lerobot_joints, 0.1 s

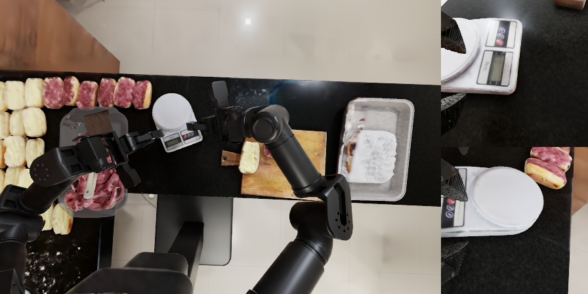R joints -55 -45 55 -90 -119 63 -30, 466 -84 74, 17 54 -82, 35 -82 -46, 57. L joints -25 43 -37 -121 -45 -16 -76, 406 64 68, 29 -38 -88, -34 82 -46, 56. Camera 336 -182 803, 5 1 -100, 4 -100 0
{"right_j1.pos": -55.5, "right_j2.pos": -45.0, "right_j3.pos": 54.5, "right_j4.pos": -90.1, "right_j5.pos": -118.6, "right_j6.pos": 63.0, "right_j7.pos": -29.9, "right_grip.pos": 60, "left_j1.pos": -24.5, "left_j2.pos": 42.6, "left_j3.pos": -37.4, "left_j4.pos": -120.9, "left_j5.pos": -45.5, "left_j6.pos": -15.7, "left_j7.pos": -75.9, "left_grip.pos": 59}

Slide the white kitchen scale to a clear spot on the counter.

{"right_j1.pos": -55.0, "right_j2.pos": -45.3, "right_j3.pos": 54.5, "right_j4.pos": -90.8, "right_j5.pos": -119.0, "right_j6.pos": 62.7, "right_j7.pos": -30.3, "right_grip.pos": 59, "left_j1.pos": -24.1, "left_j2.pos": 42.8, "left_j3.pos": -37.3, "left_j4.pos": -121.5, "left_j5.pos": -45.5, "left_j6.pos": -15.4, "left_j7.pos": -75.9, "left_grip.pos": 60}
